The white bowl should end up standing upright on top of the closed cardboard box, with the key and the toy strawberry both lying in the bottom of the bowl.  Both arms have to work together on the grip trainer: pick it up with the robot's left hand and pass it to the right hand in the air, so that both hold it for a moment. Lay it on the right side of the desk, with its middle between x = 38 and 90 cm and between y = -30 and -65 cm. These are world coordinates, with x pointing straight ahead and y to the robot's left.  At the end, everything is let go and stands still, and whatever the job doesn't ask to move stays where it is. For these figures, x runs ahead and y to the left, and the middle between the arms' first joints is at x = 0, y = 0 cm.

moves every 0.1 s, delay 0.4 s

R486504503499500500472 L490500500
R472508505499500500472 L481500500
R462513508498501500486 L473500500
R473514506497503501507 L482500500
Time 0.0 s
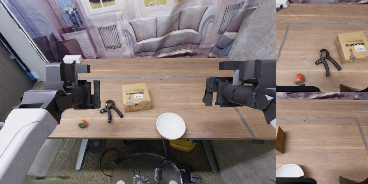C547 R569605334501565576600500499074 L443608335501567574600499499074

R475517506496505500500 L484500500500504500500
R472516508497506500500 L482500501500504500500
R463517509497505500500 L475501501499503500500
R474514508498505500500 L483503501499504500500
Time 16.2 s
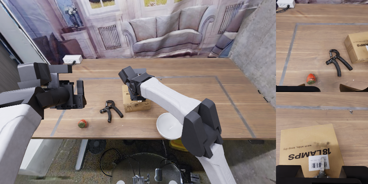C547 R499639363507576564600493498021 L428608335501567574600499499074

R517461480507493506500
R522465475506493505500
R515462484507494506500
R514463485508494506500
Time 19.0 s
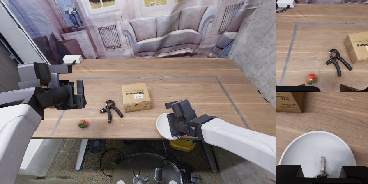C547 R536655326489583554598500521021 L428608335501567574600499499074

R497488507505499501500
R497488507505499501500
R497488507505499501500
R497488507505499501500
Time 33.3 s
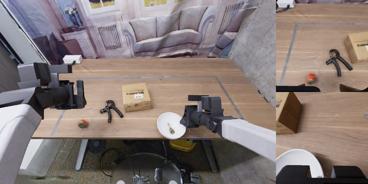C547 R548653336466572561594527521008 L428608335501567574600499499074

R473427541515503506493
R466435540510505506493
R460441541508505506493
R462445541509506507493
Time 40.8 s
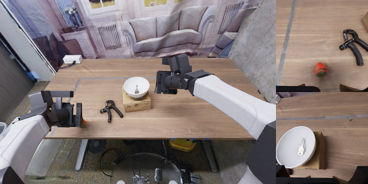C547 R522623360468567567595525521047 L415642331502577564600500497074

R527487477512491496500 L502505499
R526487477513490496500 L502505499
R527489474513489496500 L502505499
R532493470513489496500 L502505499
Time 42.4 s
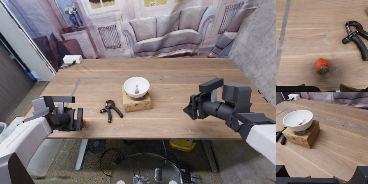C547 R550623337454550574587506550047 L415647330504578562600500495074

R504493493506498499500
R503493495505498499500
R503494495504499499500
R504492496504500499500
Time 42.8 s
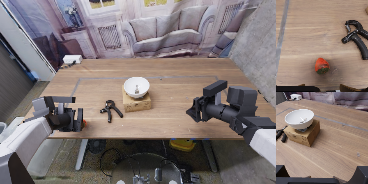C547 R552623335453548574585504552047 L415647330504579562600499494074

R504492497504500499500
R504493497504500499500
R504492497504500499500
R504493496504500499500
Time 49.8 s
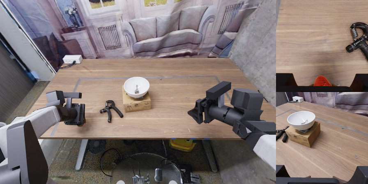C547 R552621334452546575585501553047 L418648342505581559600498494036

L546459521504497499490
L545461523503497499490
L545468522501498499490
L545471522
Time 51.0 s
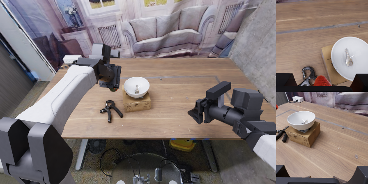C547 R552621334452546575585501553047 L465614367510574566599499486036

L532509521
L528518519499500501490
L524526517498500501490
L519530515497500501490
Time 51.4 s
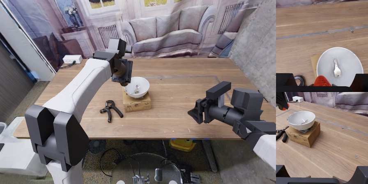C547 R552621334452546575585501553047 L478614375511573567599499484036

L511522512
L505519508498499501490
L502516505
L501515505499499500490
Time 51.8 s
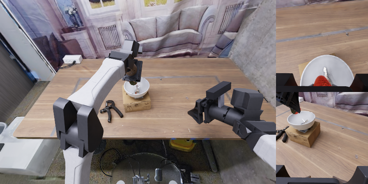C547 R552621334452546575585501553047 L488622381512575565599499483036

L500519501
L500525498495500502490
L499525498495500502490
L499525497495500502490
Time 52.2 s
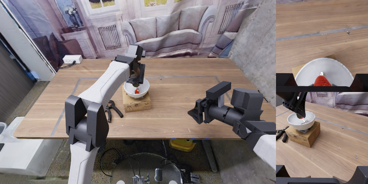C547 R552621334452546575585501553047 L489625384512574566599499484036

L499524497495500502490
L499524496495500502490
L499525495495500502490
L498523495495500502490
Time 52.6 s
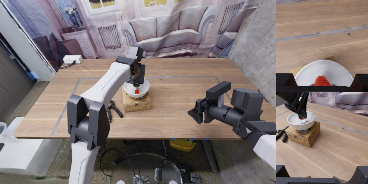C547 R552621334452546575585501553047 L490628385511575565599499484036

L498521494495500502490
L498520493495500502490
L498519493495500502490
L498519493495500502490
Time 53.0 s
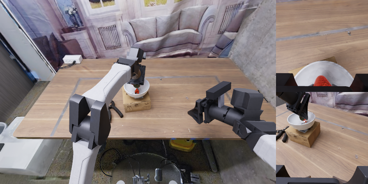C547 R552621334452546575585501553047 L490630385511575565599499484036

L497518493495500502490
L497518494495500502490
L497519494495500502490
L497518494495500502490
L497518493495500502490
L497517494496500502490
L497517494496500502490
L497517493495500502490
L497517493495500502490
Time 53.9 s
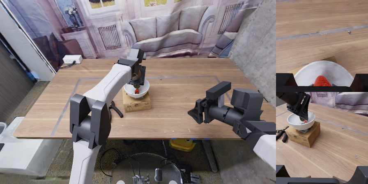C547 R552621334452546575585501553047 L490631385511575565599499484036

L497516493495500502490
L497516493495500502490
L497516493495500502490
L497516493495500502490
L497516493495500502490
L498515494496500502490
L498512495497500501490
L499508497
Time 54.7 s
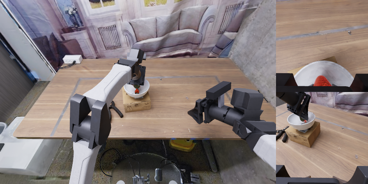C547 R552621334452546575585501553047 L490631385511576565599500484036

L499507497
L499507497
L499507497
L499507497
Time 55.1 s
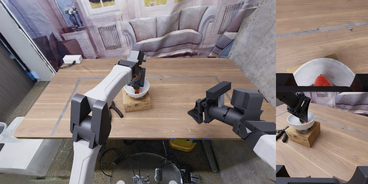C547 R552621334452546575585501553047 L490633384510577563599500484036

L499507497
L499506497
L499506497
L499507497
L499506497
L499507497
L499506497498500501514
L499507497498500501513
L499506497498500501509
L499505498
L499505498
L499503499
L499502499
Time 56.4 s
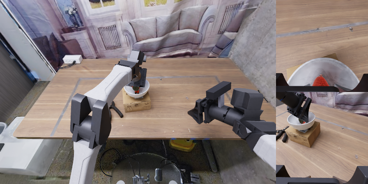C547 R552621334452546575585501553047 L490634384510577563599500484048

L498480493
L496458488
L492436488504502498500
L489421493510505495500
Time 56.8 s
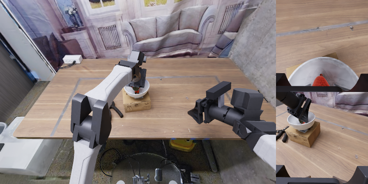C547 R552621334452546575585501553047 L490634384510578562599500484048

L477433486510509495500
L469439485512514494500
L459447482512516494500
L468462486508513496500
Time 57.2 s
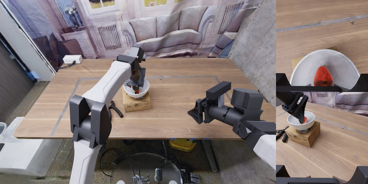C547 R552621334452546575585501553047 L487626377509582557598502483048

L472481485506516497500
L471493484506518496500
L470498479506521496500
L465498483508520496500
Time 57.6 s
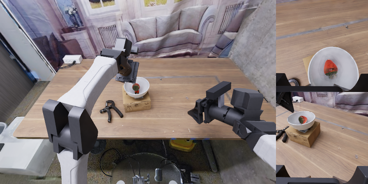C547 R552621334452546575585501553047 L476614374518576562597498474048

L468499486510520496500
L472503486510521496500
L484498489509518497500
L483500490509517497500
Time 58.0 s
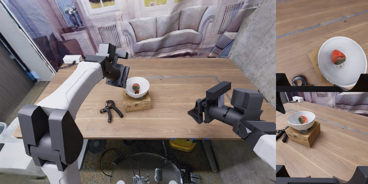C547 R552621334452546575585501553047 L465621369530575559592495460048

L480500491511518496500
L473504488511519496500
L478498491510515497500
L480498492511516498500
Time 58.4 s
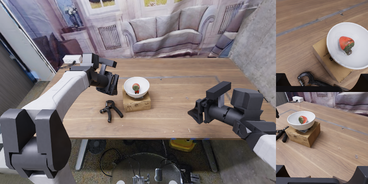C547 R552621334452546575585501553047 L458628367539573556586493449048

L479501493512517497500
L476510491511519497500
L479506494510514498500
L479513494509515498500
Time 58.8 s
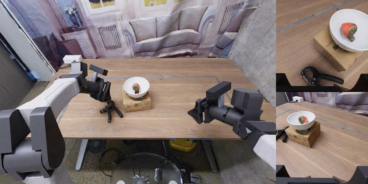C547 R552621334452546575585501553047 L449634363550569553578492438048

L479519491507517497500
L477523491507518496500
L477515497509514498500
L479504504513513499500
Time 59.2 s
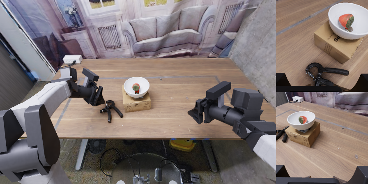C547 R552621334452546575585501553047 L442637361556565551571494430048

L483496507514512499500
L483495508514511499500
L481496509513509500500
L483495509512508500500
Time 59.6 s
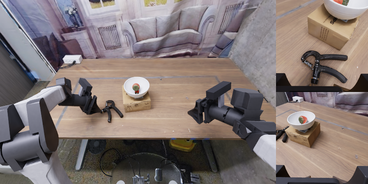C547 R552621334452546575585501553047 L436648355565564541561488422048

L485493510512507501500
L486492510511505501500
L486492509510504501500
L486492509510504500500
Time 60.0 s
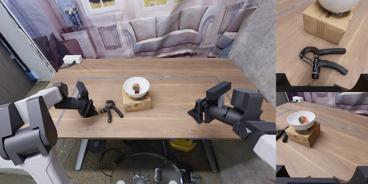C547 R552621334452546575585501553047 L433652354570560537554489416048

L486494508509504500500
L488492509509503500500
L490490510509502501500
L491488510508501501500
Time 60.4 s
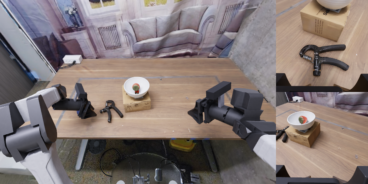C547 R552621334452546575585501553047 L431653354573559535549491413048

L492487510507501501500
L492487510507500500500
L492488510507500500500
L492489509506500500500
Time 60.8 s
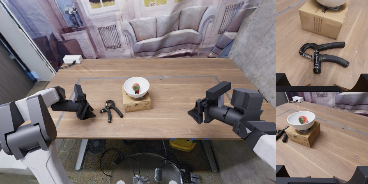C547 R552621334452546575585501553047 L430654354573558535548493412048

L492489509506500500500
L492489509506500501500
L492489508507500501500
L492489508507500501500
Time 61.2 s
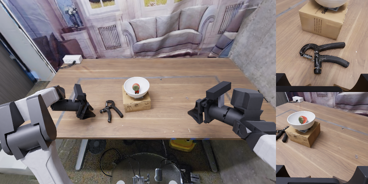C547 R552621334452546575585501553047 L430654354574558535547493412048

L492489508506500500500
L492489508506500500500
L492489508506499500500
L492489509506499501500
L492489508506499501500
L504496515506499501505
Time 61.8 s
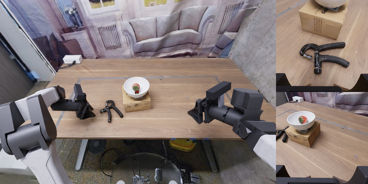C547 R552621334452546575585501553047 L430654354574558535547493412048

L513502519506499500505
L520507515
L523507505498500497500
L518508503498499497500
L512510504
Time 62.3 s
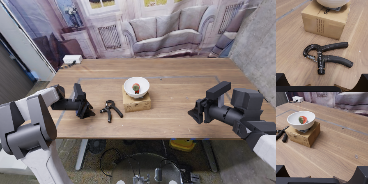C547 R552621334452546575585501553047 L429654359572557540548501412052

L509511502
L510510501497499498500
L508509501
L507507502
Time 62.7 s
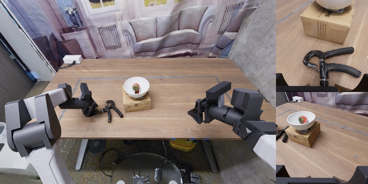C547 R552621334452546575585501553047 L435658362572556540548500412052

L506507502
L506507501
L505508501
L503506500
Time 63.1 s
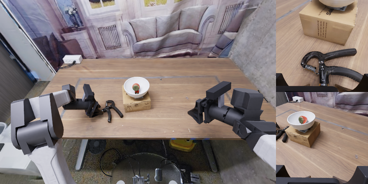C547 R552621334452546575585501553047 L438660363573556539548498412052

L502503499
hold
hold
hold
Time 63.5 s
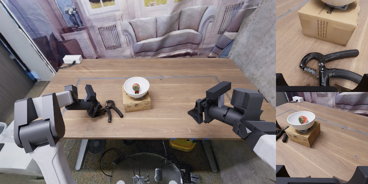C547 R552621334452546575585501553047 L439662363573556539548498412052

L500501500501500501460
L500501499501500501460
L501500498500500500462
L501500497499500500481
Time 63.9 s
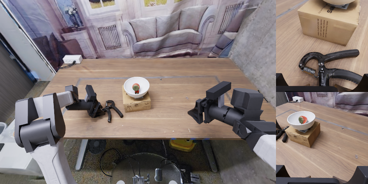C547 R552621334452546575585501553047 L439662364573556539548498412045

L501500497499500500482
L501500497499500500482
L501500497499500500482
L501500497
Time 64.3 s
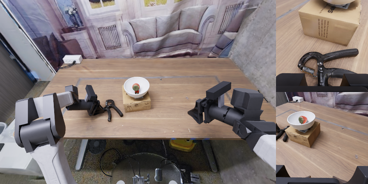C547 R552621334452546575585501553047 L439663364573556540548499412018

L501500497
L501500497
L501500497
L501500497
L501500497
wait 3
R499510489500500500509 L500485498499501500490
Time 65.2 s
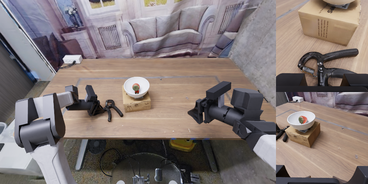C547 R552621334452546575585501553047 L440663364573556539548499412018

R498520479500500500509 L500470498
R498530469499500500505 L499455503502502501490
R499523478 L495456516509502503490
R499512489 L497454511514502503490
R500503498 L501452498515503502490
R501502499 L505453487514504501490
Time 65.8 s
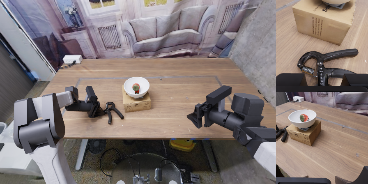C547 R552627327452545575585501553056 L441661357574559531548486413018

R501503499 L508463479512504500490
R500503499 L510473476512504499490
R500503499 L511478473511503499490
R500503499 L507478488512503499490
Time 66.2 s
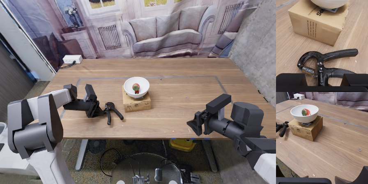C547 R552628326452545575585501553056 L442654352573560532547489412018

R501503499 L513475493512503499490
R501503499 L521475494512503499490
R500503499 L530476486510504498490
R500503499 L537475492509503497490
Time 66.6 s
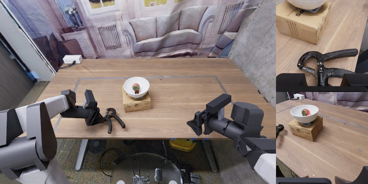C547 R552628326452545575585501553056 L446653339574561530545489412018

R501503499 L539475500508502497490
R501503499 L542475504506501497490
R500503499 L529477505503499496490
R500503499 L529478507502498496490
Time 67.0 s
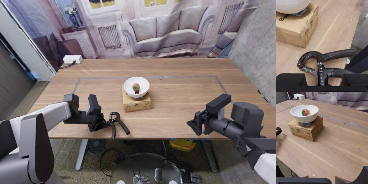C547 R552628326452545576585501553056 L455651332574560530541495409018

R500503499 L532478510504498497490
R500503499 L541476510505500497490
R500503499 L531477508503500496490
R501503499 L530477511503499496490
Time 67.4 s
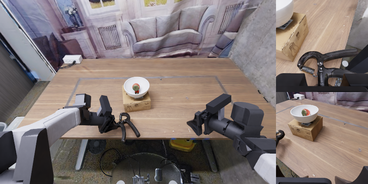C547 R552628326452545576585501553056 L466650331574560529539496408018

R501503499 L534477514504499496490
R500503499 L543475516505500496490
R500503499 L532477513504500496490
R500503499 L531477518504499496490
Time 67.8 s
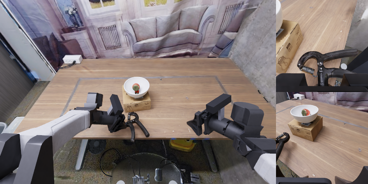C547 R552628326453545576585501553056 L478648331574561528538496408018

R500503499 L535476524505499496490
R500503499 L545474527506500496490
R500503499 L535474525506500495490
R500503499 L535472528506500495490
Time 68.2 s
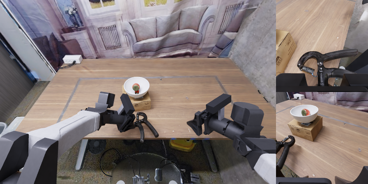C547 R552628326453545576585501553056 L489648331574561527537495407018

R500502499 L538473531506500495490
L545472532507501495490
L538472527507501494490
L533472527507500494490
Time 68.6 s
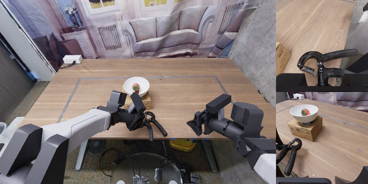C547 R552628326453545576585501553056 L499647333574562525536495407018

L529473528506500494490
L529473528507500494490
L528473526507501494490
L525473524507501494490
